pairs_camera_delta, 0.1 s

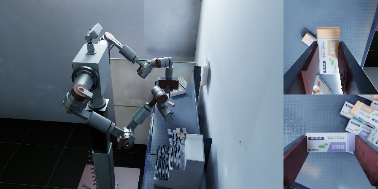R 184 190 1835, 32 71 63, 36 53 -77, 52. L 197 11 2048, 0 82 57, -100 -4 6, 19. Camera 1259, 0 -83 -56

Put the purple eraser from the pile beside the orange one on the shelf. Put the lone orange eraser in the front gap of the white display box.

R: position x=+11 y=-35 z=+54 rotation rx=+0.0 ry=-6.6 rz=-4.5 grip=-11 | L: position x=+21 y=-34 z=+48 rotation rx=+0.0 ry=-7.8 rz=-5.4 grip=-12
